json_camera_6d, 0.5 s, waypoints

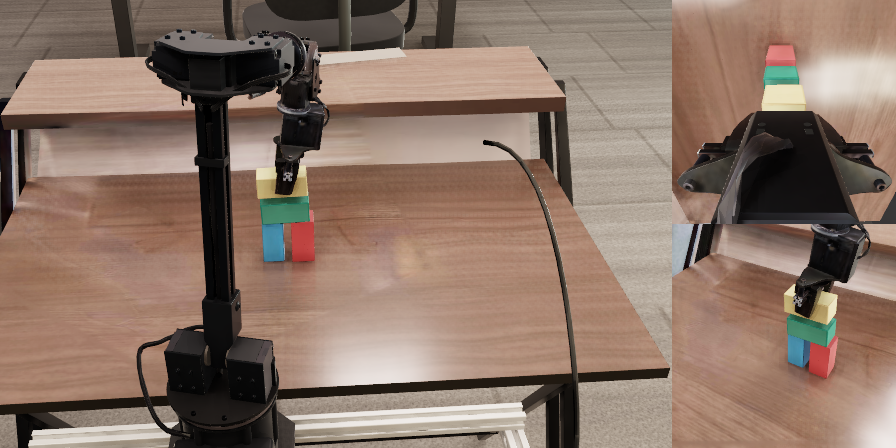R -63 -55 965, -13 83 53, 7 55 -84, 28. Camera 607, 0 -83 -55
{"arm": {"position": [-0.063, -0.055, 0.965], "rotation": [0.989, 0.077, 0.129, 0.066, 0.545, -0.836], "gripper": 0.028}}

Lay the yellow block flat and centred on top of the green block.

{"arm": {"position": [-0.060, -0.049, 0.970], "rotation": [0.992, 0.070, 0.110, 0.055, 0.542, -0.839], "gripper": 0.000}}
